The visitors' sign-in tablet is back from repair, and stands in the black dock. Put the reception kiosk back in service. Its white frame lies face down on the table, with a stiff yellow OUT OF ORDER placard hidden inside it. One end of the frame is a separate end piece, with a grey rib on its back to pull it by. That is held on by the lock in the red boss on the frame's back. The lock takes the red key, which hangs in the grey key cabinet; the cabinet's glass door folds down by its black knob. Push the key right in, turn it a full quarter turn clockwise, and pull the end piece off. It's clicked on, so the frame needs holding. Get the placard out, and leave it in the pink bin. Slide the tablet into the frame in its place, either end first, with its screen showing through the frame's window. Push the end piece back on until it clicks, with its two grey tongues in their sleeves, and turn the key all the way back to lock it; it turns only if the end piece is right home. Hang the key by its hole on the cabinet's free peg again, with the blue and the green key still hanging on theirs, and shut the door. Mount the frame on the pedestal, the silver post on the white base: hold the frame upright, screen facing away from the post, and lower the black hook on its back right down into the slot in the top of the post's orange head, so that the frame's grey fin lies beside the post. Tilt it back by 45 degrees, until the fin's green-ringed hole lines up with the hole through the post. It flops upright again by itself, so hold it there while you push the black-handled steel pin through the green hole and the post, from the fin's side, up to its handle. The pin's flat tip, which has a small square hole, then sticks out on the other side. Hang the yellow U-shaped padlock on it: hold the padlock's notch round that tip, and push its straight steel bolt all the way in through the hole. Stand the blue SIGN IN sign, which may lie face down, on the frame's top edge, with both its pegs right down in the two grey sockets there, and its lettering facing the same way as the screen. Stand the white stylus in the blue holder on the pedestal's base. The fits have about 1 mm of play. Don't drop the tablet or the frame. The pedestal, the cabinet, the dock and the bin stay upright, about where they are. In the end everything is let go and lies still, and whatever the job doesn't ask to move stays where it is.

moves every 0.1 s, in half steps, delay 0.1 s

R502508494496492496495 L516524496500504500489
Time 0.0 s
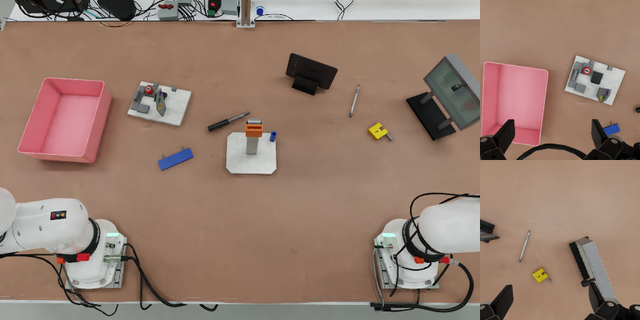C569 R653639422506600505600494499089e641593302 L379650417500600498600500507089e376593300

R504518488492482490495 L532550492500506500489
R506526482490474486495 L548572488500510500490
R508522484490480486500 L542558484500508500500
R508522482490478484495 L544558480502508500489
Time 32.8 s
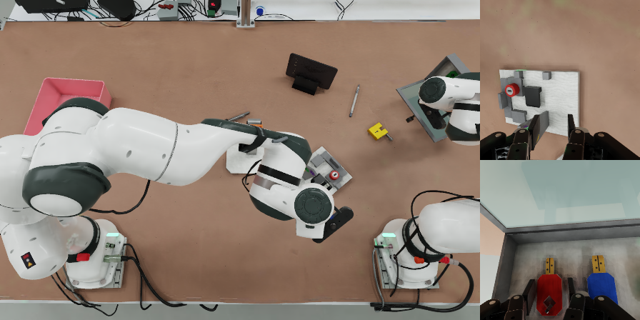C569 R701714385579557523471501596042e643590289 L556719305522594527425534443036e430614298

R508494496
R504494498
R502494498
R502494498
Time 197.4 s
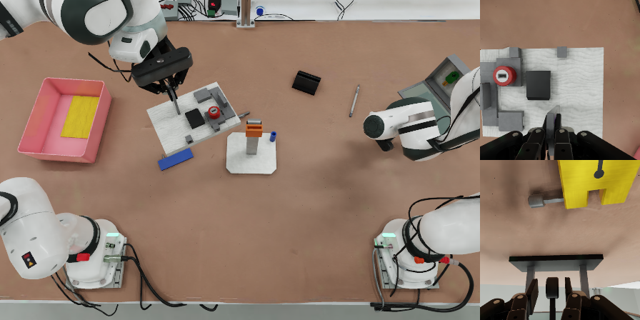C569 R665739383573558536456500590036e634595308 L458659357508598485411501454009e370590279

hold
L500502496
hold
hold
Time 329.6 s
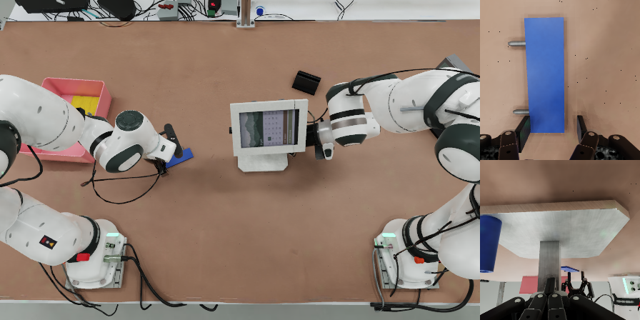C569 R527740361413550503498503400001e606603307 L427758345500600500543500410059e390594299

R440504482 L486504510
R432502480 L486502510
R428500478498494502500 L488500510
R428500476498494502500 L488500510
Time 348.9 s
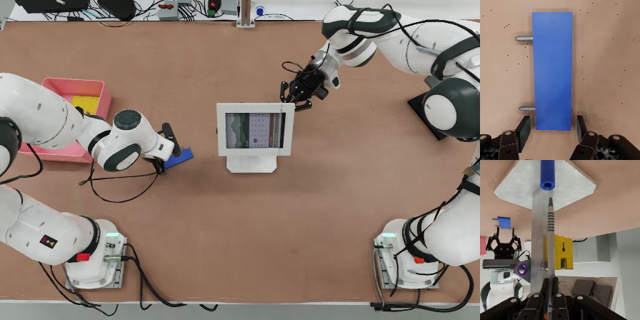C569 R532708373434535434571501429008e615614329 L425759346499600500544500410059e389594300

R494506506
R496502504
R500498500
R500494498
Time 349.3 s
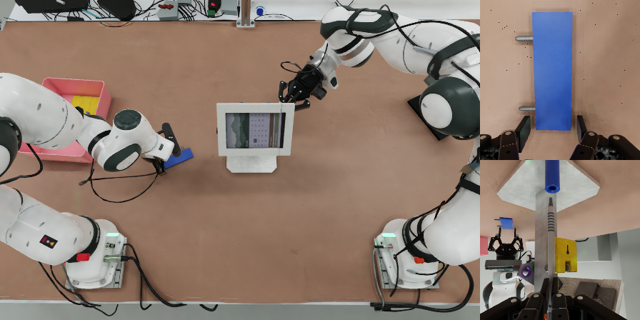C569 R531710374433534434571501429008e615615331 L425759346499600500544500410059e389594300

R502492496
R502492496
R502494496
R504496496
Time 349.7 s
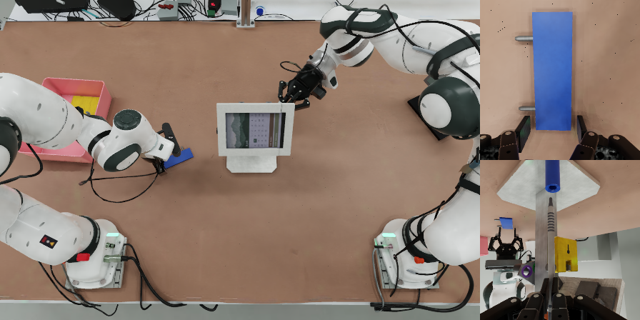C569 R531709374434534433571500429008e614615331 L425759346499600500544500410059e389594300

R504496496
R502498498
R502498498
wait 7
R502504496
R502510494
R502516492
R502522490
R500520492
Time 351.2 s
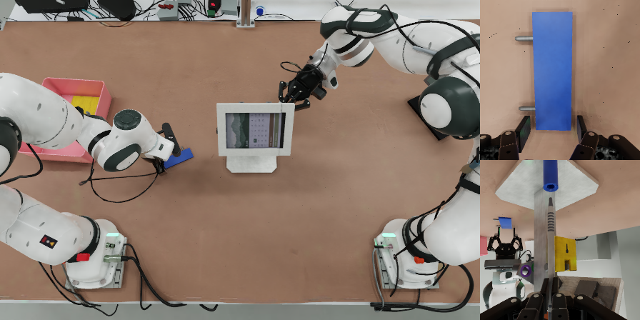C569 R531709373434533433571499429008e615615331 L425759346499600500544500410059e389594300

R498518496
R498514498
R496514500
R496514500
R496514500
R496512500
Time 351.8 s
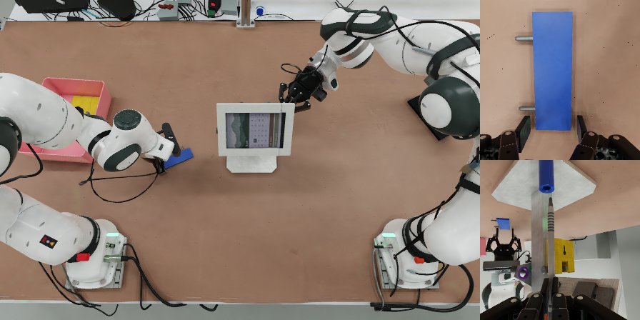C569 R531710372434533433571498429008e615615331 L425759346499600500544500410059e389594300

R496512500
R496508500
R498506500
hold
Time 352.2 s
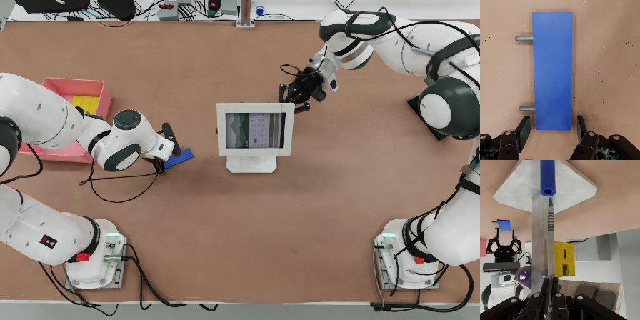C569 R531711372434534433571500429008e614615331 L425759346499600500544500410059e389594300

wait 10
R500498504
R500498504
R498498504502500502493
R496500504
R496500502
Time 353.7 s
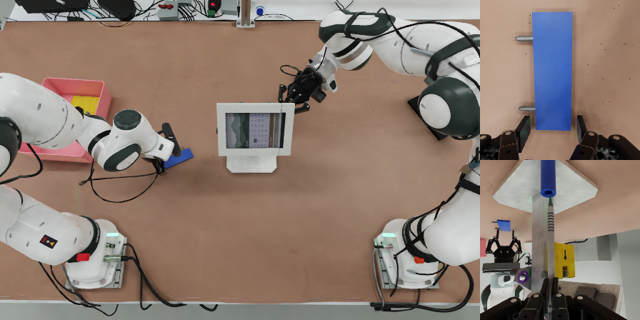C569 R531712372433534433571500429008e614615331 L425759346499600500544500410058e389594300

R496500502
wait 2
R498504502502500498493
R496508502
R496510500
R496512498
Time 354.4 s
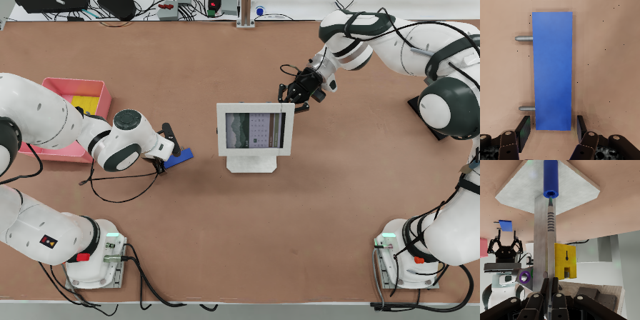C569 R531712373433534434570501429008e614615331 L425759346499600500544500410058e389594300

R496514498
R496514496
R496524496
R496532498
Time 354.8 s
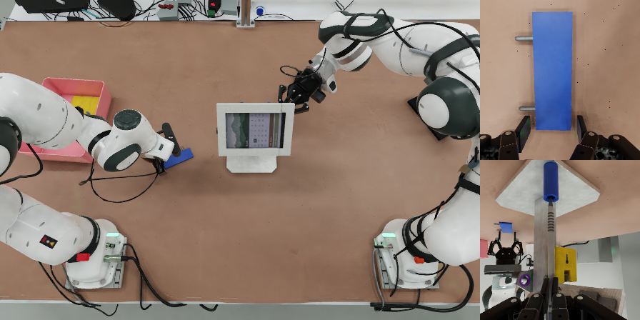C569 R531714373433535434570501429008e614616332 L425759346499600500544500410058e389594300

R494538498
R494540498
R492532498
R492526500
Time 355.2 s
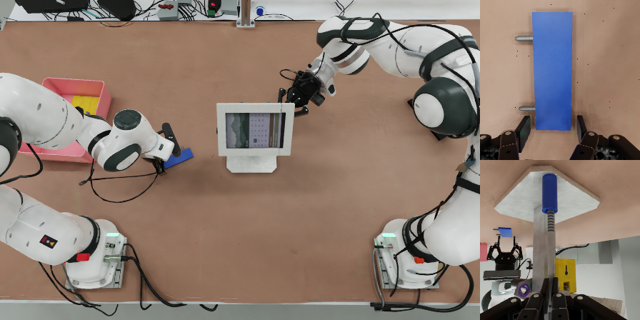C569 R531719373433535434570501429008e613618333 L425759346499600500544500410058e389594300

R492522500
R492520500
R492518498
R492518498
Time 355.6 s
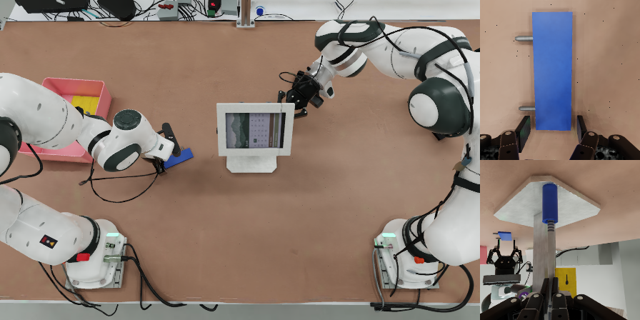C569 R531722373433535434570501429008e612620334 L425759346499600500544500410058e389594300

R492520498
R492514498
R492510498
R492504498
